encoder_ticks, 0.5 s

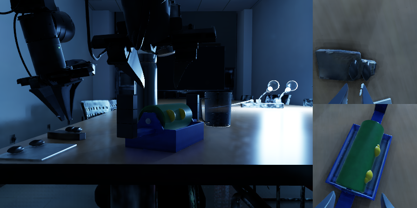R joints 53 115 95 -44 39 52, 369 9 114, 69 -12 -71, -15 -99 2, 49. L joints -10 125 106 -55 8 11, 470 201 52, 22 -19 -96, -36 -93 10, 15. Camera -48 -3 92, 100 4 -4, 4 -100 0
2647,3358,3129,1552,2494,2636,49,1934,3473,3257,1418,2136,2174,15

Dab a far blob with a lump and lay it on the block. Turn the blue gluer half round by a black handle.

2475,3260,2948,1862,2229,2223,50,1935,3382,3114,1476,2130,2229,16
